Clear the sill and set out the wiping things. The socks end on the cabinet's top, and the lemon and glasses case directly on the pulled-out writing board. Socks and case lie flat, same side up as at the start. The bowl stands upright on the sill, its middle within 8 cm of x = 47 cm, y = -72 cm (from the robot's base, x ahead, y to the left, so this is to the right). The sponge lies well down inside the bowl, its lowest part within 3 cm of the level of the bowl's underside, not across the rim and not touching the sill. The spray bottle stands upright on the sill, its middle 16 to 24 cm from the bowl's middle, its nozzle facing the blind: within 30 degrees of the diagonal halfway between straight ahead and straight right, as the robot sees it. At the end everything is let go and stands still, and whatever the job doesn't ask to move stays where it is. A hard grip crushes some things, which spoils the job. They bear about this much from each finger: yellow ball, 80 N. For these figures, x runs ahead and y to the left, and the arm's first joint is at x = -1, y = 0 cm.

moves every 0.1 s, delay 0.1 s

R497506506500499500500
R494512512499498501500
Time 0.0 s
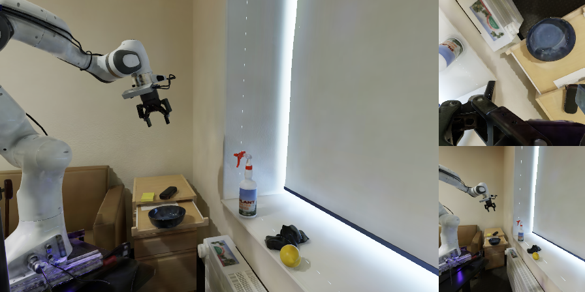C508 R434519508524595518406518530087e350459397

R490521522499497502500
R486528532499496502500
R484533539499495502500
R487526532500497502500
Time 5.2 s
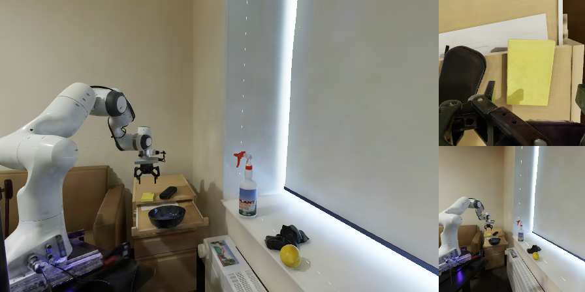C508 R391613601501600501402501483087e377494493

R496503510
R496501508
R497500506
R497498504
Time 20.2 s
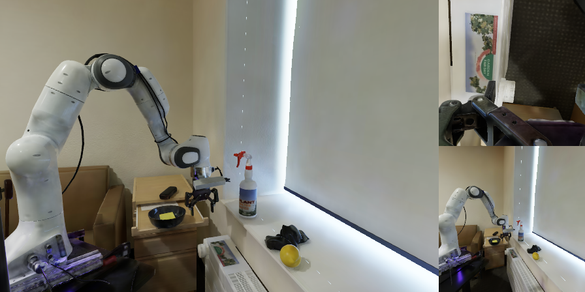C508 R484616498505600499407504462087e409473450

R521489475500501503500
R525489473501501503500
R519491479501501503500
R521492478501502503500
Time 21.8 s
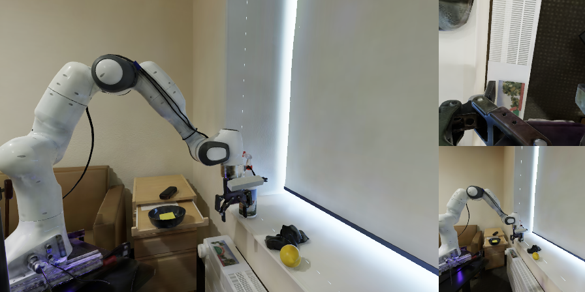C508 R517607465506600497408504461087e418477438

R526496481503501503500
R530495478503501503500
R524496483503501503500
R526496481503501503500
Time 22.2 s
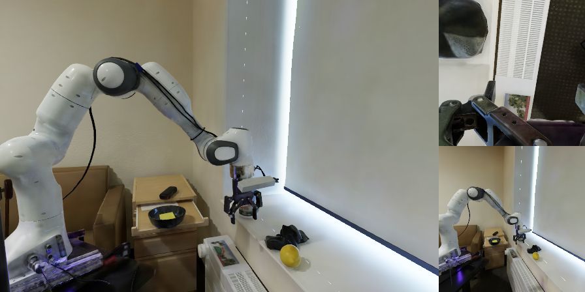C508 R526606457507600496408505461087e421480436

R528496481503501503500
R531495478503501503500
R525496484503501503500
R527496483503501503500
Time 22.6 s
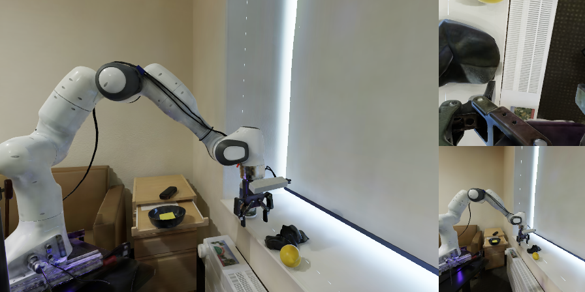C508 R534604449507600496408504461087e425484434

R529496482503500503500
R533495479504500503500
R527496484504501502500
R527497484504501502500
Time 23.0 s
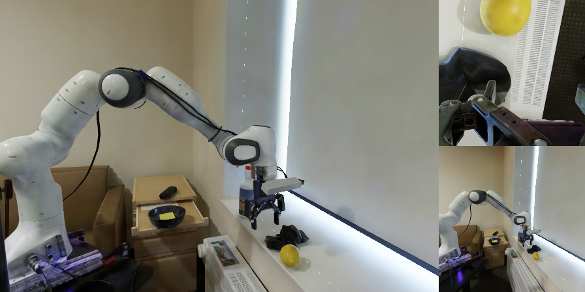C508 R542603441506600495408504460087e429488431

R524498487504501502500
R522497489504500503500
R520497491504500502500
R518497493504501502500
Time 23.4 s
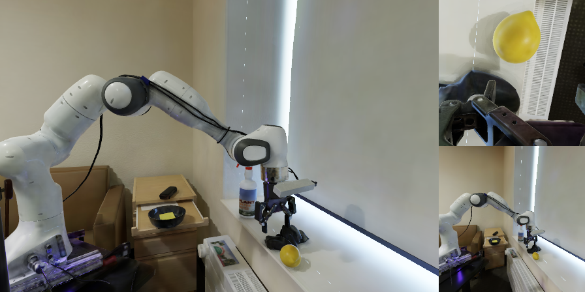C508 R549602434506600495408504460087e433494429

R514497496504501502500
R511498499504501502500
R509497500504500502500
R507497501504500502500
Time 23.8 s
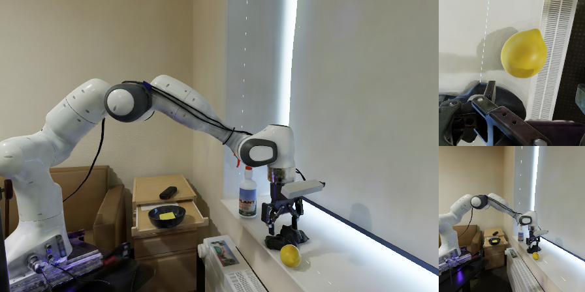C508 R554602431507600495408504460087e435498428

R507497500504500503500
R507497500504501503500
R506498501505501502500
R504498503505501502500
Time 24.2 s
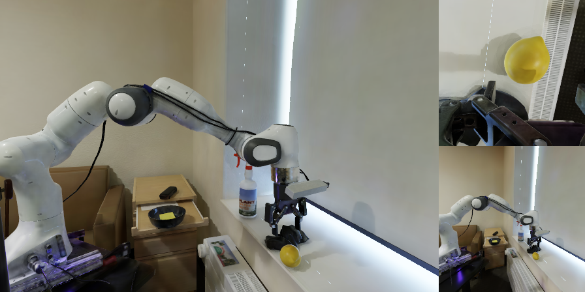C508 R556601429506600494408504460087e437501427

R501499504505501502500
R499498506504501502500
R499498507504500502500
R498497507504500502500
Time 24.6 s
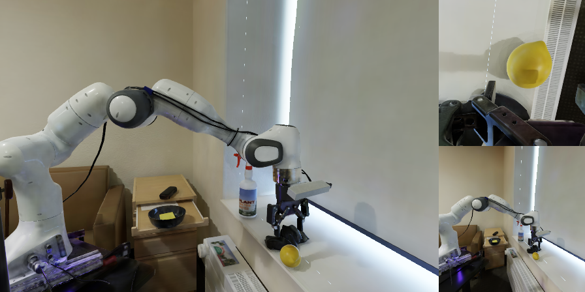C508 R557602428507600495408504460087e437502427

R498497507504500502500
R499498506504501502500
R500499504
hold
